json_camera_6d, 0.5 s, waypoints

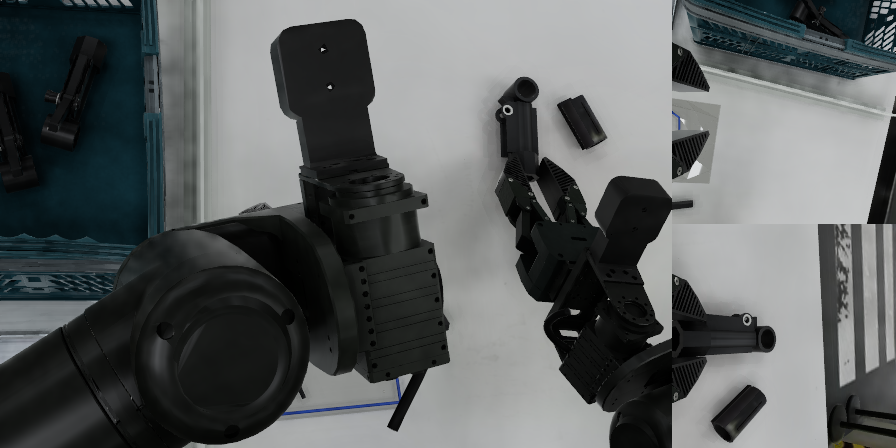R 205 -57 942, -11 -66 74, 97 10 22, 30. L -35 -6 676, -23 -15 96, 96 -19 20, 32. Camera 846, 24 -27 -93
{"right": {"position": [0.205, -0.057, 0.942], "rotation": [0.219, -0.745, -0.630, 0.970, 0.096, 0.224], "gripper": 0.030}, "left": {"position": [-0.035, -0.006, 0.676], "rotation": [-0.152, -0.970, -0.190, 0.961, -0.190, 0.202], "gripper": 0.032}}

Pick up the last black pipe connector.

{"right": {"position": [0.213, -0.031, 0.913], "rotation": [0.581, -0.720, -0.380, 0.735, 0.264, 0.625], "gripper": 0.000}, "left": {"position": [0.073, 0.078, 0.772], "rotation": [-0.128, -0.966, -0.225, 0.983, -0.153, 0.100], "gripper": 0.031}}
